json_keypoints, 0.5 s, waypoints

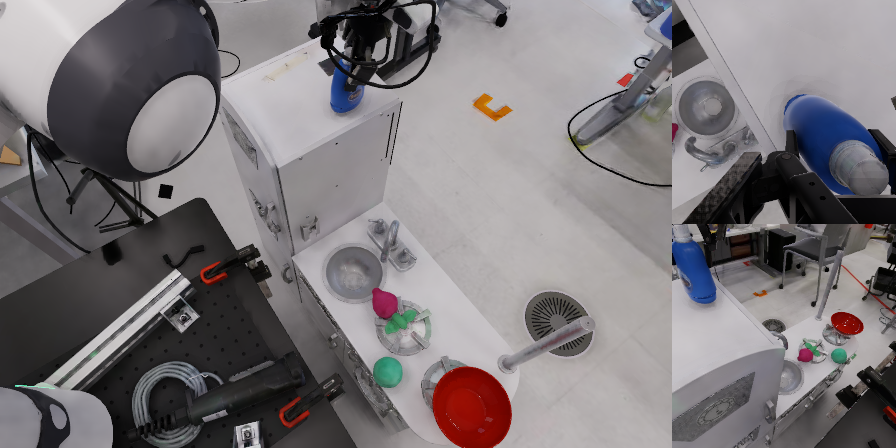R 656 315 457, -19 18 -96, 43 90 8, 52. Camera 308 -209 1034, 25 41 -88, 85 -52 0
{"arm": {"points": [679.1, 293.5, 573.2, 640.3, 282.2, 454.7, 671.4, 347.1, 460.2]}}

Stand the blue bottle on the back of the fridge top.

{"arm": {"points": [686.5, 284.7, 567.6, 659.1, 287.2, 449.6, 674.1, 317.2, 451.5]}}
